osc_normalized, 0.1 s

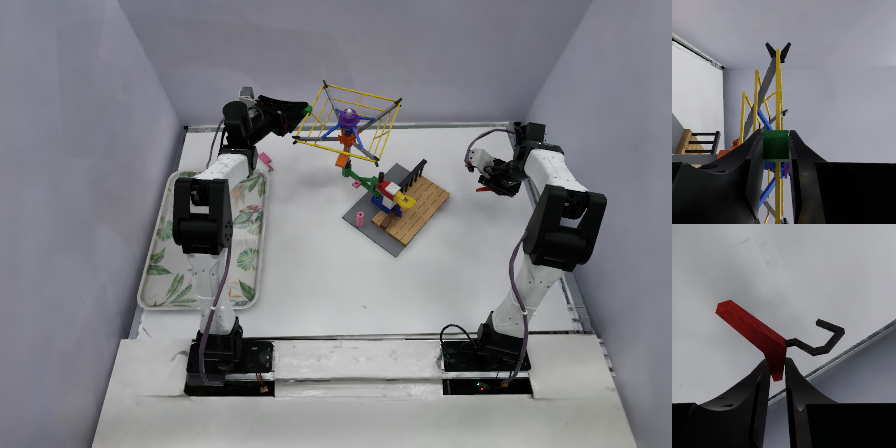R 439 -412 88, 38 13 -92, 87 -40 30, 12. L 582 138 261, 75 -66 1, -1 0 100, 18. Camera -173 54 959, 50 0 -87, -1 -100 0

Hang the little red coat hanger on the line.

[0.027, 0.066, 0.024, 0.052, -0.080, 0.058, 1.00, 0.000, 0.000, 0.000, 0.000, 0.000, 0.000, 1.00]
